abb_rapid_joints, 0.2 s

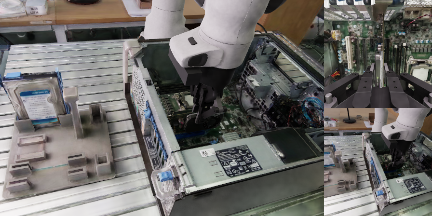R joints 40 7 -11 -145 4 151 34, 406 214 112, -1 0 -100, -81 -59 1, 14. Camera 791 213 485, -69 -15 -71, -33 94 12
MoveAbsJ [39.6,6.8,-11.3,-145.1,3.6,151.1,33.9], vmax, fine, tool0;
g_MoveTo 14.4;

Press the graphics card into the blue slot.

MoveAbsJ [39.6,8.1,-11.2,-145.0,3.9,152.7,33.8], vmax, fine, tool0;
g_MoveTo 0.0;
